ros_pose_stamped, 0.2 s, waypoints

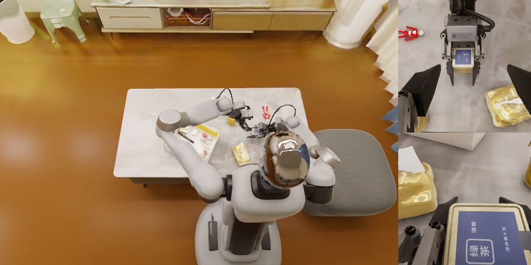R 501 -69 63, 0 87 -50, 100 1 1, 46. L 485 -57 221, 0 -64 -77, -100 0 0, 74. Camera -263 254 1584, 45 0 -89, 0 -100 0
right_pose: {position: {x: 0.5006, y: -0.0685, z: 0.0626}, orientation: {x: -0.608, y: -0.615, z: -0.357, w: 0.354}}
right_gripper: {position: 0.0461}
left_pose: {position: {x: 0.4847, y: -0.0571, z: 0.2208}, orientation: {x: 0.665, y: -0.665, z: 0.241, w: 0.239}}
left_gripper: {position: 0.0744}

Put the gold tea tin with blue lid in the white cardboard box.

right_pose: {position: {x: 0.5064, y: -0.0595, z: 0.0384}, orientation: {x: -0.611, y: -0.613, z: -0.355, w: 0.354}}
right_gripper: {position: 0.0002}
left_pose: {position: {x: 0.4893, y: -0.0475, z: 0.2148}, orientation: {x: 0.667, y: -0.664, z: 0.240, w: 0.239}}
left_gripper: {position: 0.0743}
